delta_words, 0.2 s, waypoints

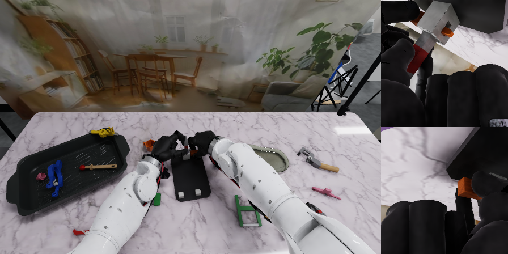R 16 676 489, -50 86 -8, 14 0 -99, 14, tips -12 -136 183, 2 -160 190, -24 -135 99, -2 -129 88, 10 -129 84. L -13 630 481, 95 25 19, -20 2 98, 15, tips -9 145 194, 2 160 183, -23 135 90, -9 132 79, 7 126 76. Camera 705, 0 73 68, 100 -1 0

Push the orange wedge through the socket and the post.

R open 4t500500500i500501500 L right 1 up 4 away 1 tipaway 1 open 4
